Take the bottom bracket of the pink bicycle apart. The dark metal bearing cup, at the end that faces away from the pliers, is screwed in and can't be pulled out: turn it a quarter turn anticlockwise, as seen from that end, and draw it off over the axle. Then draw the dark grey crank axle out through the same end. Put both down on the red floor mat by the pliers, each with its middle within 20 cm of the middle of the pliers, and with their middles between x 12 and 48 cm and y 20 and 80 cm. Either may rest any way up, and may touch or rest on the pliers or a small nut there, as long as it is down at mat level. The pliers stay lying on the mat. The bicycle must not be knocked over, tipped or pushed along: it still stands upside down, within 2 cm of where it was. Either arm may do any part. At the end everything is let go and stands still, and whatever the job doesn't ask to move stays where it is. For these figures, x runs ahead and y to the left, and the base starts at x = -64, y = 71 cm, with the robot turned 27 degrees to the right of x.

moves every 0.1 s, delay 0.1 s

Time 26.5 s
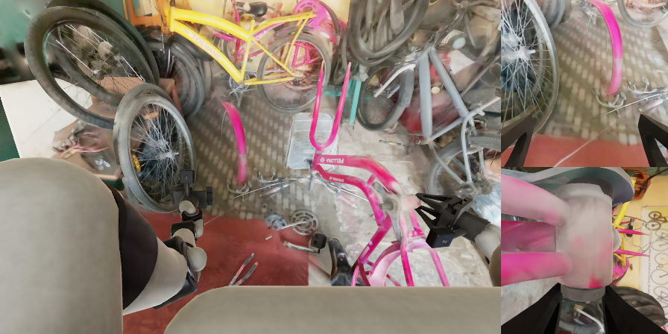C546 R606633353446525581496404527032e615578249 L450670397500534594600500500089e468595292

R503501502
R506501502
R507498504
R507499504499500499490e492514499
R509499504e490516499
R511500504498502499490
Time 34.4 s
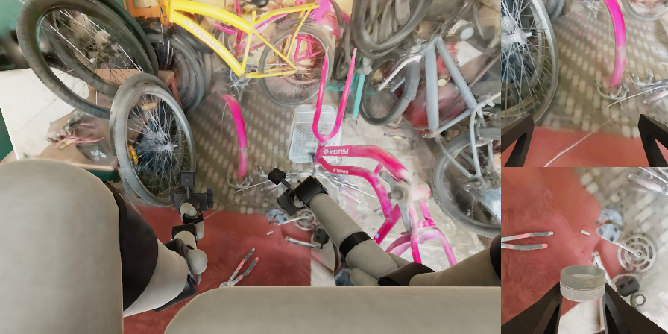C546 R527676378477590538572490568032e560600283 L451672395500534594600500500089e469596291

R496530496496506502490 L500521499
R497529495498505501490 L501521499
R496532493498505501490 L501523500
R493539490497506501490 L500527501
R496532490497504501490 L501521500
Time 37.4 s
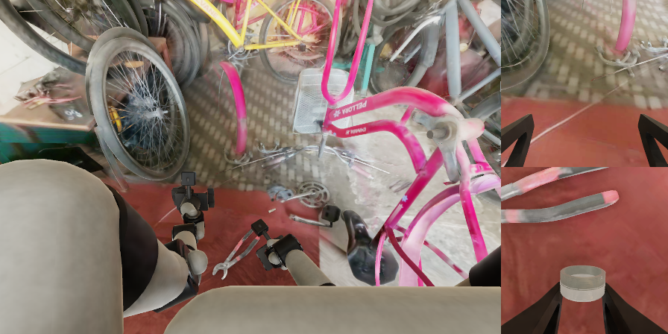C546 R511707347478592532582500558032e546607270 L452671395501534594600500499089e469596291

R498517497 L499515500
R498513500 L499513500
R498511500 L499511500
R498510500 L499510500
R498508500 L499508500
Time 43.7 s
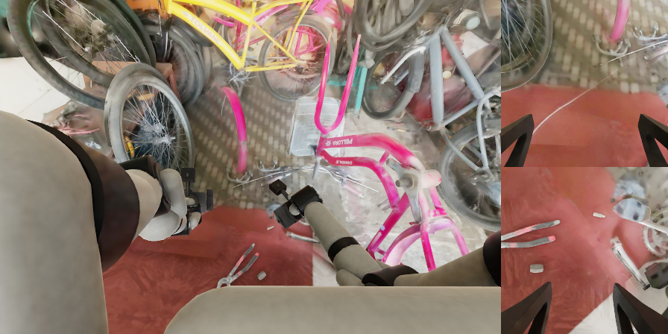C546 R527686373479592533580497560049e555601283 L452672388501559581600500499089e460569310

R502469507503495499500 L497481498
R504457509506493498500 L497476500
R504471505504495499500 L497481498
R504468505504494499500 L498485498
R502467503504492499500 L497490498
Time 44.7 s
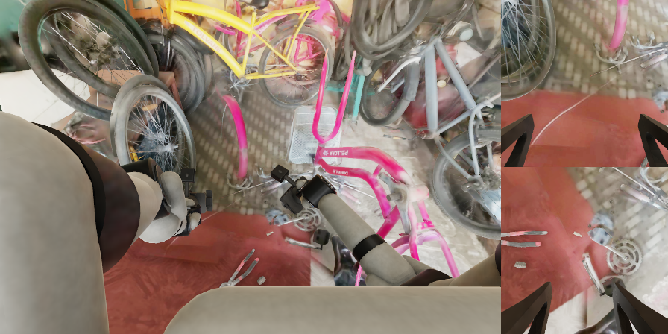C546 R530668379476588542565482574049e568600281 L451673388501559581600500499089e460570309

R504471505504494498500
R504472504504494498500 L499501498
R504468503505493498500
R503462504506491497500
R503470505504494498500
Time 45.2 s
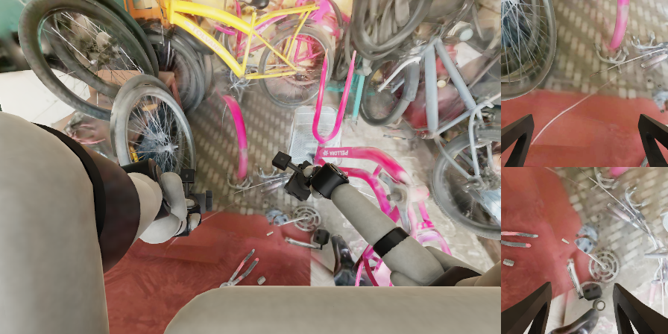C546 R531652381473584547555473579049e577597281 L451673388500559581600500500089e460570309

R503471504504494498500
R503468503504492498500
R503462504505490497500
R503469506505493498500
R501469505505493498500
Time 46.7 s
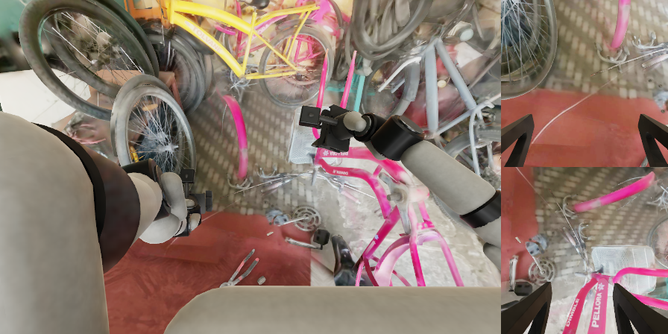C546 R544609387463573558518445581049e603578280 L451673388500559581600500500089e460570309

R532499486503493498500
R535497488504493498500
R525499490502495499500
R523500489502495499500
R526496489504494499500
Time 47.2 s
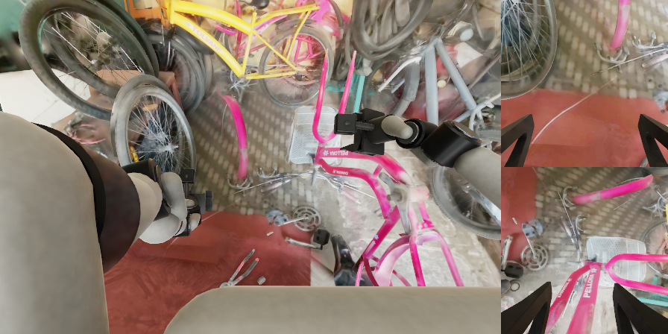C546 R560607382459571557508440580049e613572270 L451673388500559581600500500089e460570309

R536498488504494498500e520477482
R525500491502496498500e514480489
R527502491501496498500
R531497491503495499500
R540498490504495498500
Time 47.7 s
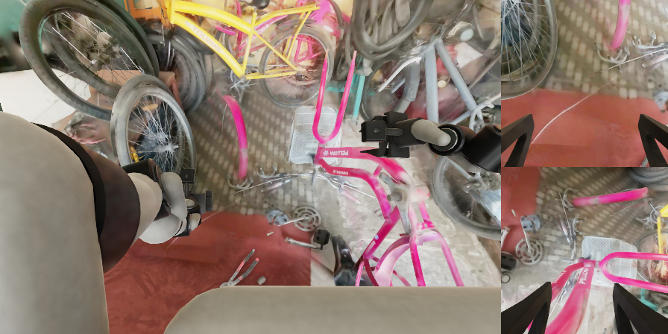C546 R572605378455568558498435576049e619565263 L451673388500559581600500500089e460570309

R527502491502496498500
R524504488501496499500
R528500487501495499500
R538501486501496498500
R524502490500497499500
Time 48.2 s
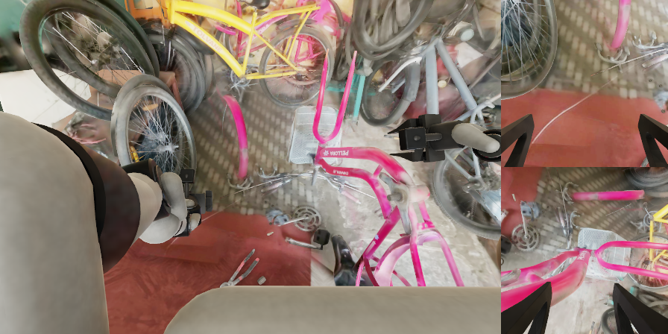C546 R588603373452566558489431571049e622559258 L451673388500559581600500500089e460570309

R520508484497498500500
R523508478496498500500
R531510475494499499500e497517482
R519512481495499500500
R516510481495500500500
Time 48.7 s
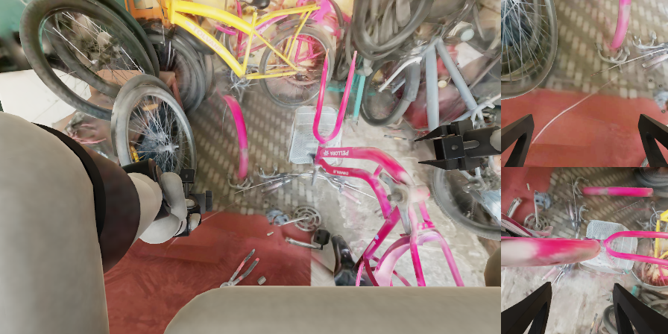C546 R601604366452569554485433573049e622561252 L451673388500559581600500500089e460570309

R519510476494500499500
R525511472493501500500
R515512480494500501500
R508519483496500501500
R504521483497500500500
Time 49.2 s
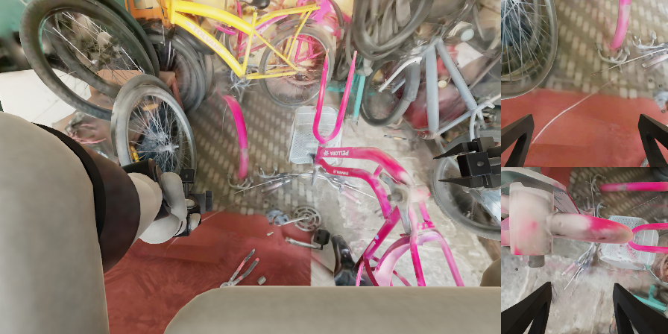C546 R610609356453574548485440578049e620567247 L451673388500559581600500500089e460570309

R504521483497500500500
R499522488
R495517497
R493513501
R495508502e500504500
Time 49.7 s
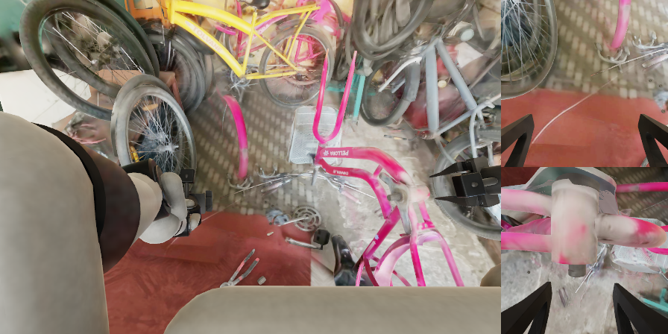C546 R610620351453576545485443581049e619569244 L451673388500559581600500500089e460570309

R496504503e500504500
R496502502
R495503502
R494503504
R494503505
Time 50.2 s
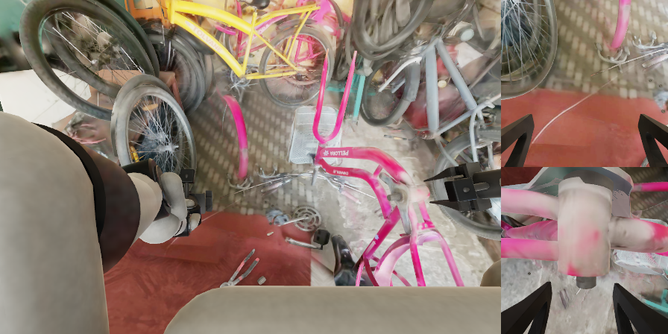C546 R608623351453576545485443581049e619570245 L451673388500559581600500500089e460570309

R495501505
R497498504
R498497502
R498497502
R498498502
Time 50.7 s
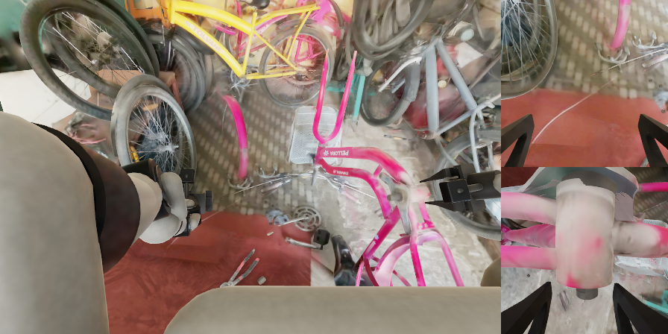C546 R607625352453576545485443580049e619570246 L451673388500559581600500500089e460570309

R498497502
R499498501
hold
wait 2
R500499500500500500481
R499500500500500500481
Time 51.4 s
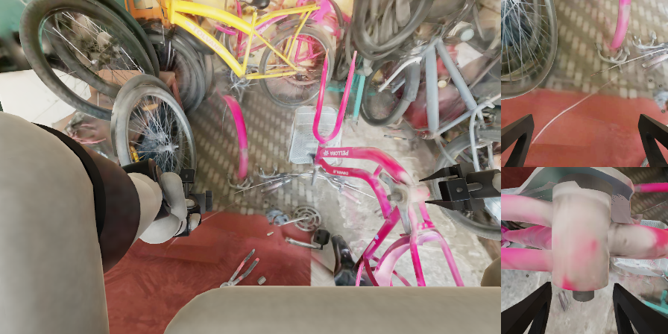C546 R607624352453575545485442580046e619570246 L451673388500559581600500500089e460570309

R499500500500500500460
R500500500500500500470
R500499500500500500484
R499499500500500500486
R499499499500500500486
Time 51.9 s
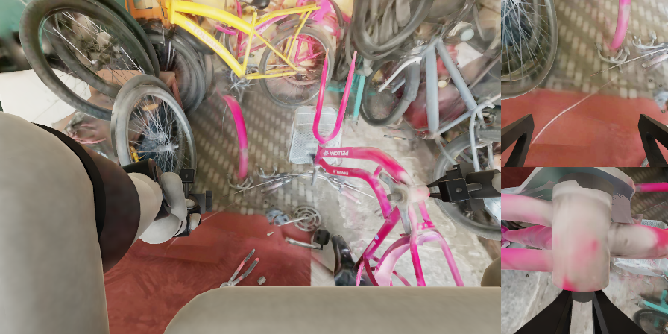C546 R607624352453576545485442580015e619570246 L451673388500559581600500500089e460570309

R500499499500500500486
R503499500
R507499501
R510498502
R514498502
R514498502
R512497503
R512496503
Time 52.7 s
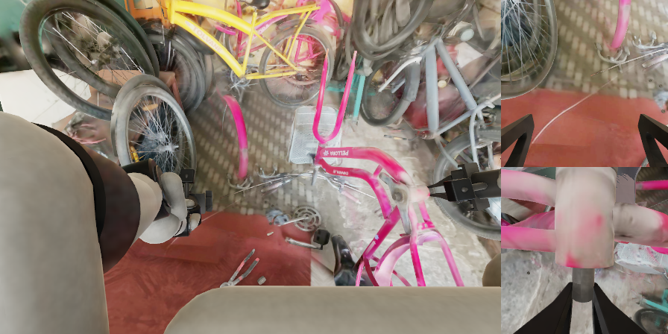C546 R610625353452576545484443580015e620568248 L451673388500559581600500500089e460570309

R515496503
R516497503
R517496503
R510495503
R507496502
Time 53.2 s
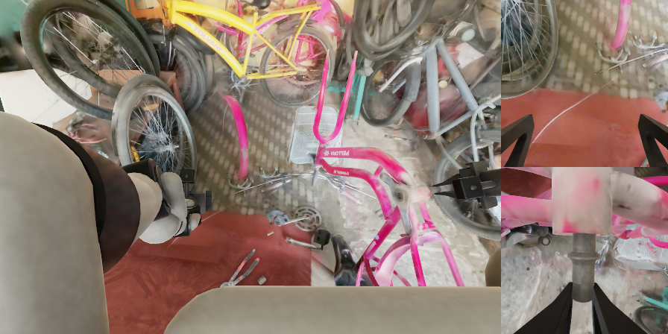C546 R615625354453576545485443581015e621566251 L451673388500559581600500500089e460570309

R509496503
R509495503
R506494503
R503496501
R503496501
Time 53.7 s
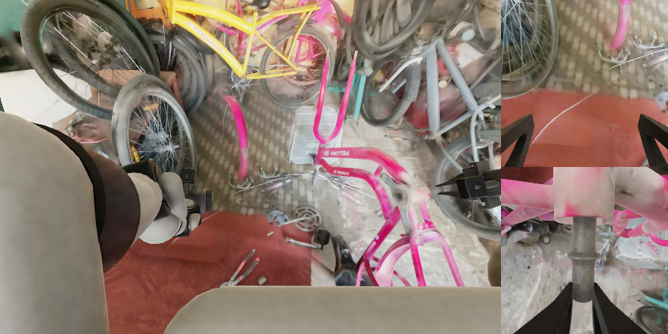C546 R617625354453576545485443581015e621565253 L451673388500559581600500500089e460570309

R502496501
R503497501
R502497501
R502496501
R500498500
hold
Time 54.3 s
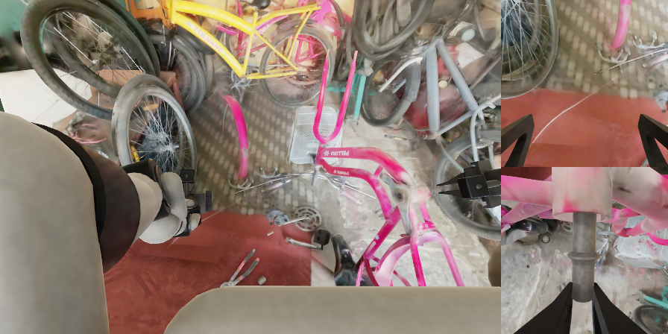C546 R618624354453576545485443581015e621565253 L451673388500559581600500500089e460570309

R505499501 L499499500
R510499502 L499499500502501500500
R523495506 L499499502
R529491510 L500499502503500500500
R530480516502501500490 L500498504503500500500
R524471520503500500490 L500497504504500500500
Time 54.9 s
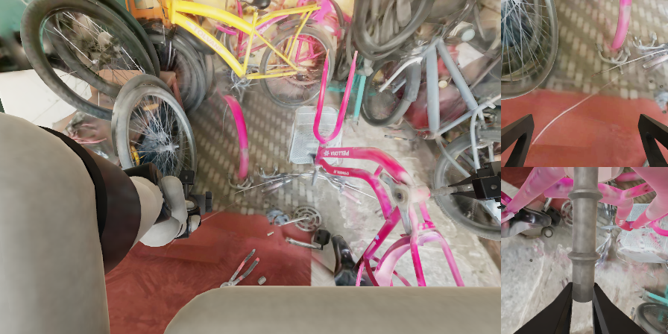C546 R627625354453576544485444581015e621563260 L450674387500557582600500500089e460571308

R514474517504500500490 L500498503
R500473518504500500490 L500498503
R490473518 L501497504502501500500
R490479514501500501490 L501496504
R485482514 L502498503502500499500
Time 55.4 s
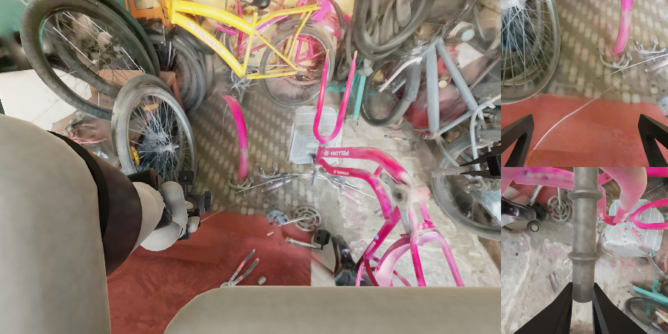C546 R630614362452574548485440579015e620561266 L449674388499555583600501500089e460573307

R475484516502500500490 L502498504503500499500
R470485516 L502497504503500499500
R471491513502500501490 L501497503503501500500
R469494513 L501497504
R464494514 L501497503503500500500
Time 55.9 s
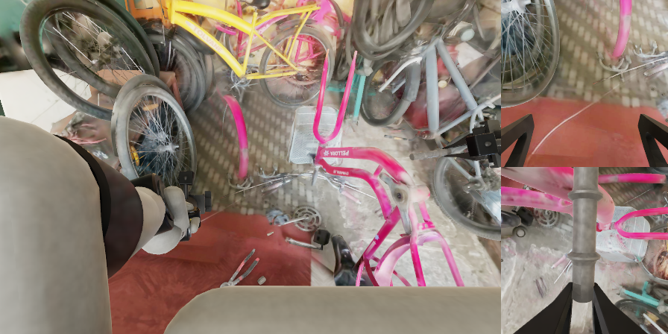C546 R618607370452572550485437576015e621559264 L450674389500553585600501500089e461575306

R476496510 L502497502
R475495510501500500490 L502498502
R471494513502501500490 L501497504
R460492514 L501497504502500500500
R474495510e499499503 L501498502
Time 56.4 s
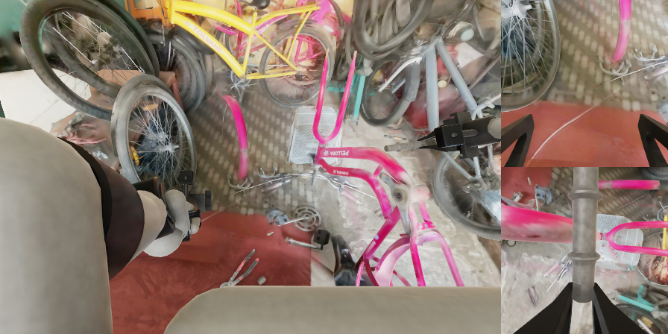C546 R604605376453572551485436576015e621560264 L450673390499551586600501500089e461577306

R474496509500502501490e499499503 L501500500502501499500
R470495511500504501490
R461494511500503502490 L500499501
R474496508 L500498502502500500500
R473499506499504502490 L499498502
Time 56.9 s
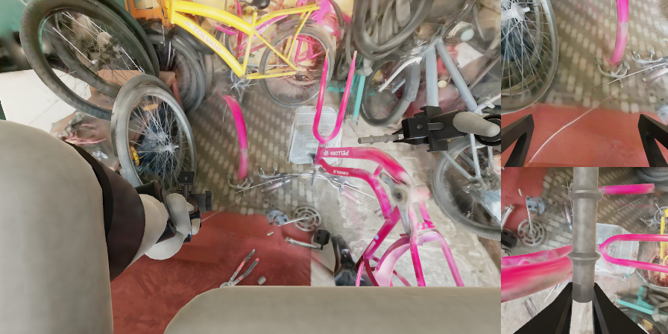C546 R590605380453571552490437577015e619562266 L450673391500549587600500499089e461578305

R469500507498507502490 L500499501
R458497508498506503490 L501500501502500500500
R471498506499504502490 L500498502
R473497506499505502490 L501499501
R469498507497507502490 L501499501501500500500
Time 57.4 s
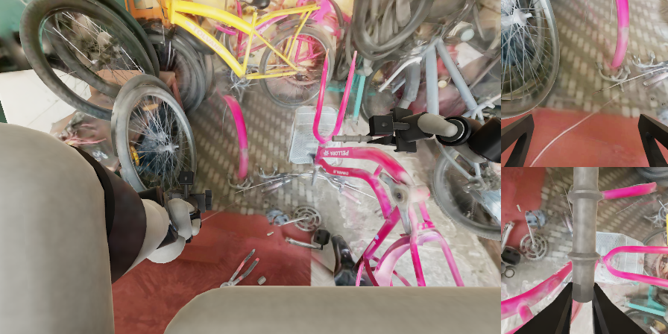C546 R576607382456572554499440580015e617566268 L450673392500547588600501500089e462580304

R459497507497507503490 L500498502
R469497504498504502490 L500498502502500500500
R472496505499505502490 L499498502
R469497506497507502490 L499498502502500500500
R458497506497506503490 L500498502
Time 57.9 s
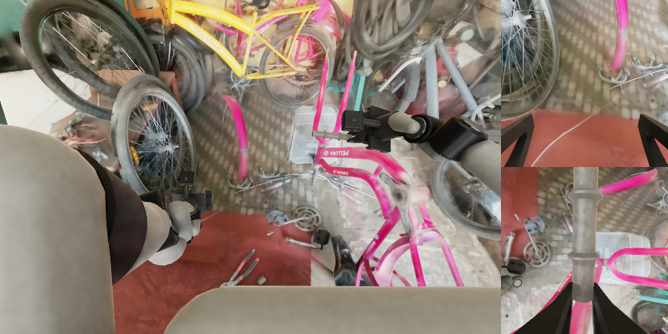C546 R563609385461574556511444582015e612571273 L450673392500546589600500499089e462581303

R467496503498503503490 L500498502502500500500
R471495505498505502490 L500498502
R469497506497507502490 L500499502502500500500
R458498506497507503490 L500499502503500500500
R471498504498505503490
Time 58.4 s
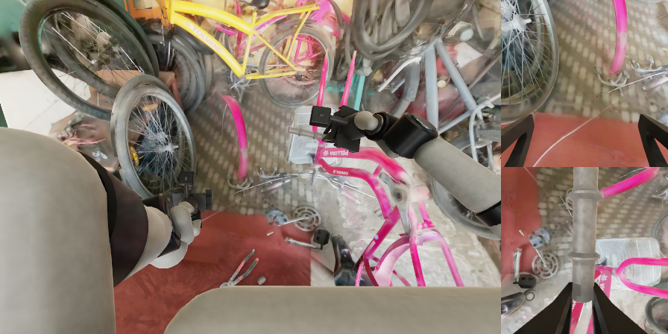C546 R546610387464575556521449583015e604577280 L450672393500543590600500499089e463582302

R477504505497507503490 L500500500
R476512505496510503490 L500498501502500500500
R473513503496509503490 L500497503
R478518499496508504490 L500499502
R490524501496511503490 L500500500501500500500
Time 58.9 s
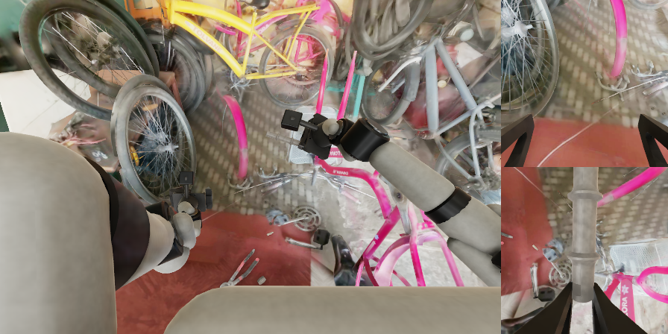C546 R533617387468577554534456583015e593583286 L450672394500541591600501499089e463585301

R493530498495512503490
R492535493494511504490 L500500500502500500500
R494536492494510504490 L500500501
R497537493494510504490 L501500500502500500500
R497525495495507503490 L501501500
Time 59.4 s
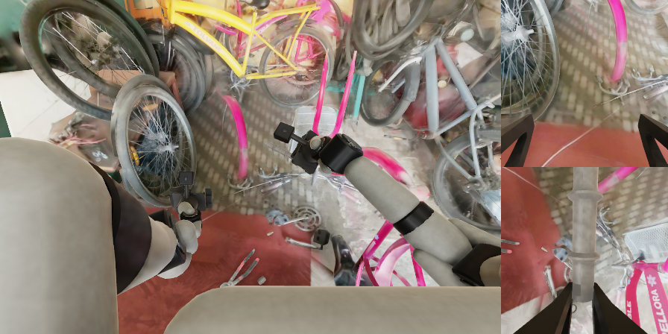C546 R531632386474580554551464578015e584590285 L450672394500538592600501499089e464587299

R498524496495508503490
R498528496495510503490 L500498502501500500500
R497534494495511504490 L501498502502500500500
R497528493495508503490 L501498501
R497528493495508503490 L501500500
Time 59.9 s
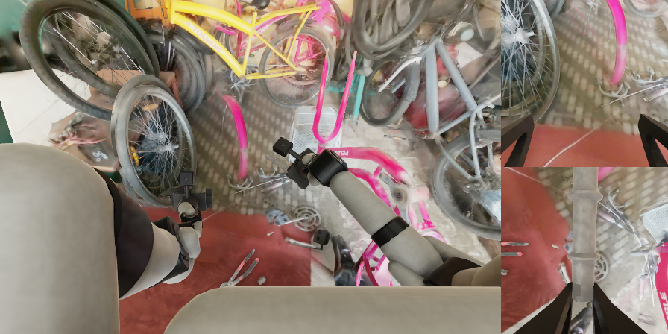C546 R531647384478583551563472572015e575596283 L450671395500536593600501500089e465590297

R496528496495509503490 L500499501502500500500
R496533495495511504490
R495524494496507504490
R494526493495507504490 L503501499
R495531495495509504490 L502499500e503504495
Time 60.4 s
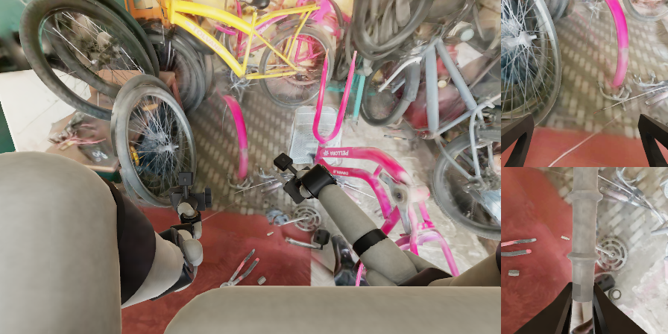C546 R532662382483587547574480564015e566600281 L449671395499534594600501500089e467593294

R494533496495511504490 Le503504495
R492522496496507504490
R491524494496506504490 L499504501
R494528495496509504490 L499510501
R495535496495511504490 L499515501
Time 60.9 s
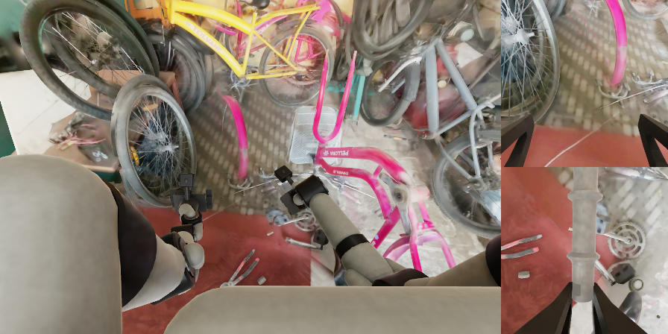C546 R532675380486589543584487553015e557602282 L450672395500535594600500500089e467594293

R492529496496507504490 L499513501
R492529494496505504490 L499516501
R493532494497506504490 L499520501e502527494
R494537494497508504490 L499524501e503532494
R494530494497506503490 L500520500
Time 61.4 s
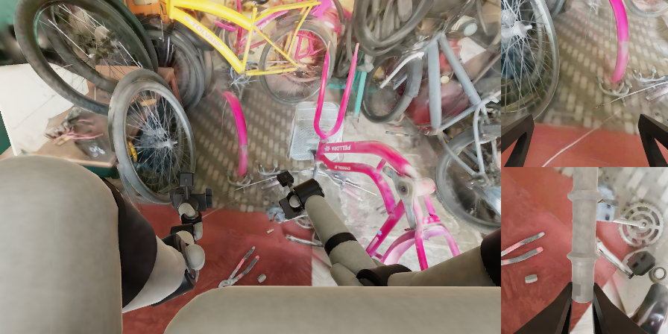C546 R532682377488591539591494542015e551601284 L450671395500534594600501500089e468594292

R492529492498503503490 L501523498
R492533490498503502490 L500524499
R494539488498503502490 L499526500
R494530490499502502490 L499520500
R494531487 L499519500
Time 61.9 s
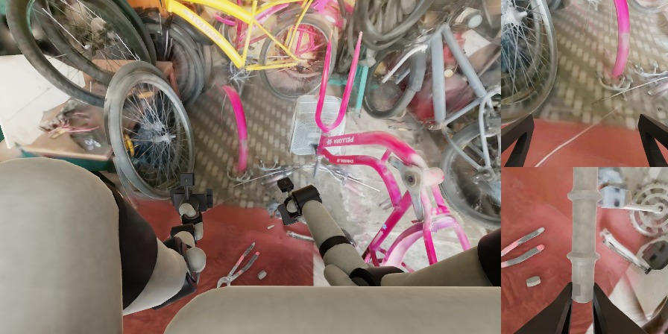C546 R531688373489592537593497536015e548601283 L450672395500534594600500500089e468595291

R495532486 L499518500
R495537484 L500521500
R496529488 L501517500
R496529487 L500518500
R495533485 L500519500
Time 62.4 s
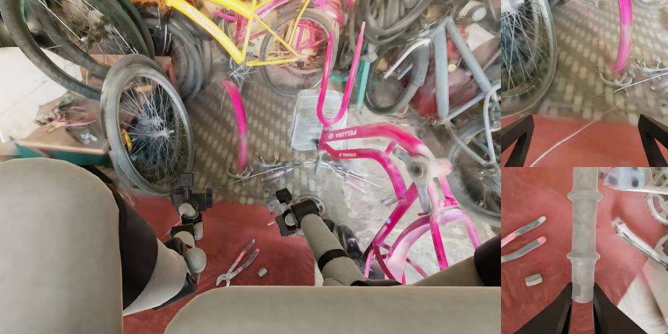C546 R529694367488592537594498535015e547603279 L450672395500534594600500500089e468595291

R496539483 L500522500
R496530486 L500517500
R496531485 L500519500
R496533485 L500521500
R495537485 L500524500
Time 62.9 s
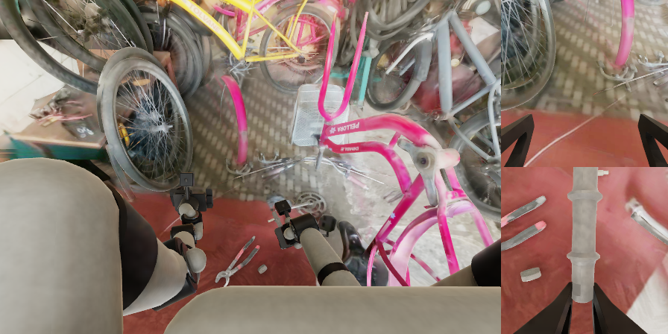C546 R528700361488592537594498535015e547605275 L450672395500534594600500500089e468595291

R496529488 L500519500
R496532484 L500520500
R496534485 L500522500
R495538484 L500525500
R496529487 L500520500e500524496
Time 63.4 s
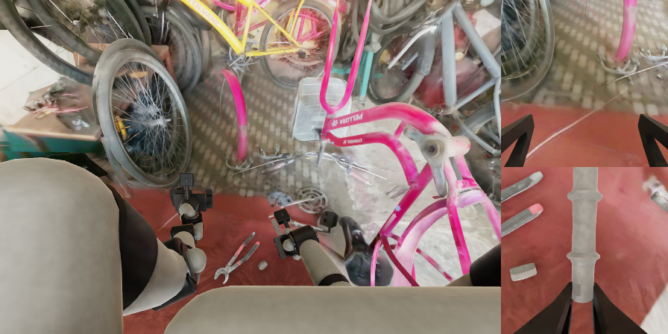C546 R528705355488592538594497535015e547606272 L450672395500535594600500500089e468595291

R496531486 L500521500e500526495
R496530489 L500523500
R496529491 L499525499
R496525493 L499522498
R495521495 L499518499
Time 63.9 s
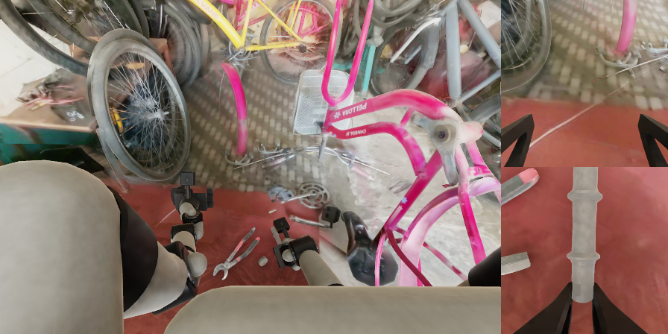C546 R527709350488592537594498535015e547607270 L451672395501534594600501499089e468596290

R497517496 L499515500
R497515497 L499513500
R498513498 L499511500
R498510499 L499510499
R497509497 L500509500
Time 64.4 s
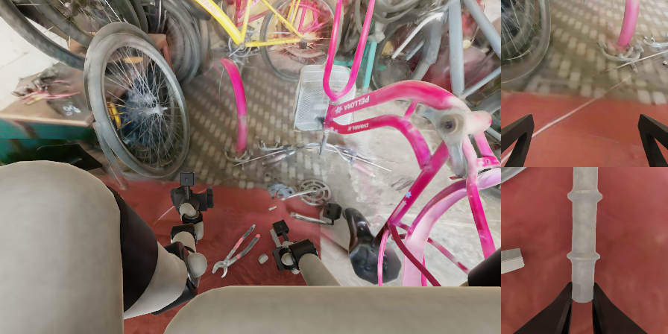C546 R527710348488592537594498535015e547608269 L451672395500534594600500499089e468596290

R497509498 L500509500
R498510499 L500510500
R498508500 L500508500
R497505500 L500505500
R497502500 L500502500
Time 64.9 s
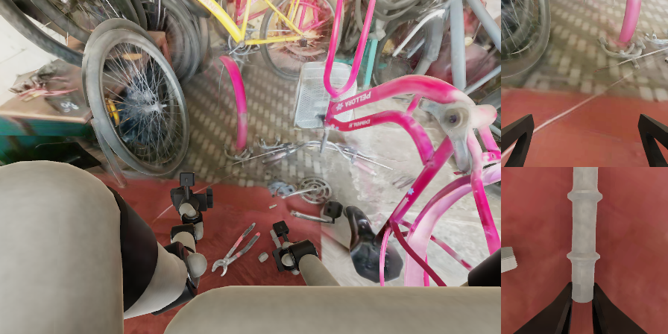C546 R527711348488592537593498535015e547608269 L451672395500535594600500500089e468596290

R498501499
R498501500 L499498503
R498501499 L500499502
hold
Re502499503
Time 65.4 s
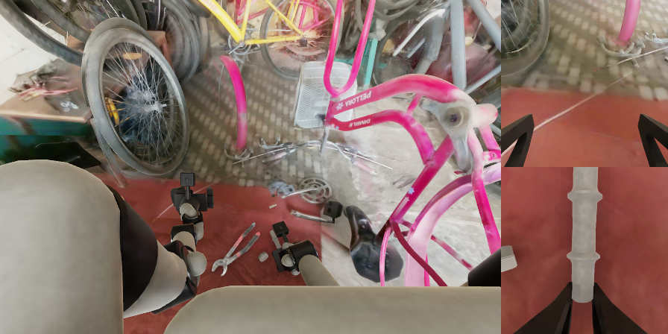C546 R526711348488592537594498535015e547608269 L451672395500535594600500500089e468596290

R498500501e502499504
R501502499
R503500502
hold
R501502499
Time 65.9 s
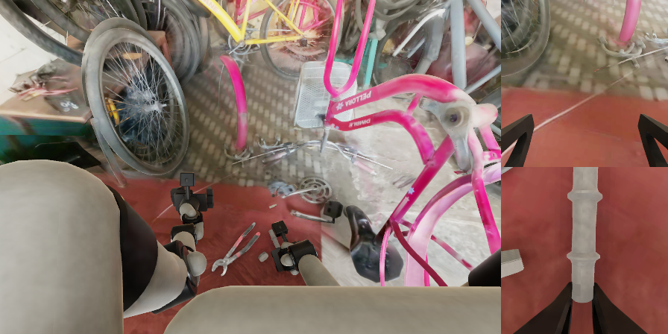C546 R525710348487592537594499535015e547608269 L451672395500535594600500500089e468596290

hold
hold
hold
R499502499
R499502499
hold
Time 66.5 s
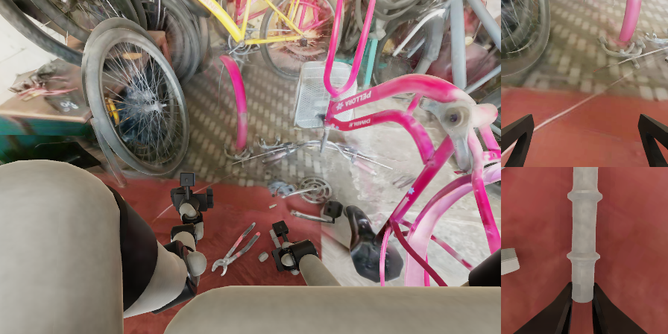C546 R526711348488592537594499535015e547608269 L451672395500535594600500500089e468596290

hold
hold
R500500500500500500524
R500501500500500500524
R499501500500500500521
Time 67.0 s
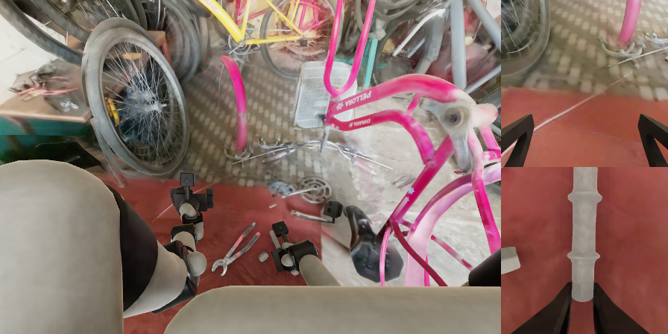C546 R526711347487592537594499535025e547608269 L451672395500535594600500500089e468596290

hold
hold
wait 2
R500498499499500500510
R500495500499500500510
R498487505500500500517 Le502506494
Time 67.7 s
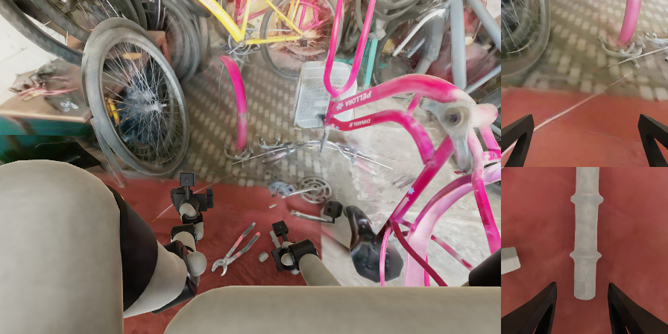C546 R526710348488592537594498535043e547608269 L451672395500535594600500500089e468596290

R497483506500500501513 Le502506494
R495479512500500501520
R494476518499500501514 L501504497
R492476522499499501508 L501504498
R491474529 L502503498e499501500
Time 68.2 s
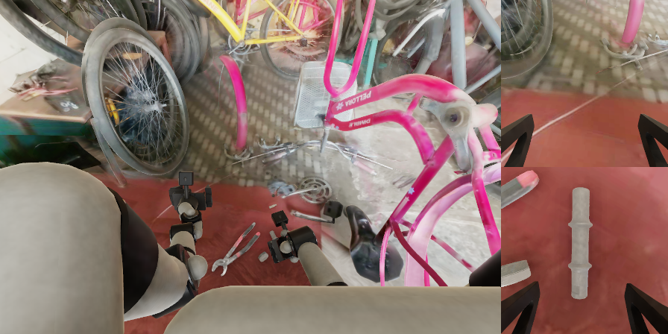C546 R526701353489593535594498535069e548608268 L449671395499534594600501501089e469597289

R491480524 L503502500
R493487514 L499496503
R496496504 L496497502
R497501499 L497500501e499499503
R497502498 L500505497e499498504
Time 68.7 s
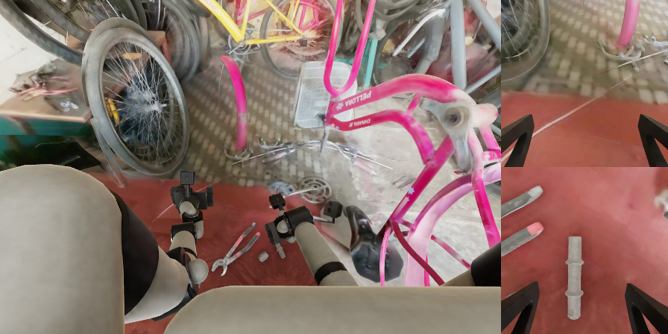C546 R523692362489592538594497535070e547606274 L451671396500534594600500500089e469598288

R498502498 L501503499
R498502498 L502497503
R499502498
Le500499503
L501503499e499498503
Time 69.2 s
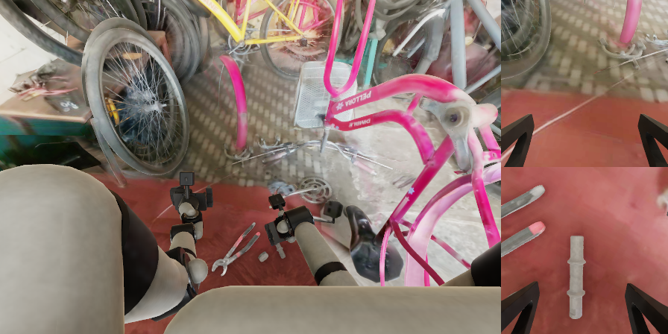C546 R523693362488592537594498535070e547606274 L450671395500534594600500500089e469597288

L500503499e500499503
L498503499
hold
L501497503
L501498502
